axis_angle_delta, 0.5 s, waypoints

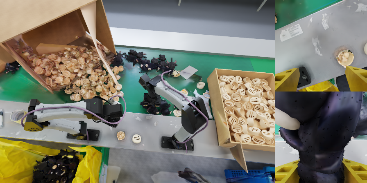R 206 -115 110, -4 -3 -100, 3 -100 3, 46. L 74 117 152, 19 -7 -98, -34 -94 0, 64. Camera -164 -44 939, 48 3 -88, 9 -100 2

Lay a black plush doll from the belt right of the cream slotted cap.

right position: -15.4 -1.5 -1.2; rotation: 0.42 -0.59 -0.69 2.9; gripper: 0.0
left position: 0.0 0.0 0.0; rotation: 0.25 0.48 -0.84 0.1; gripper: 6.5
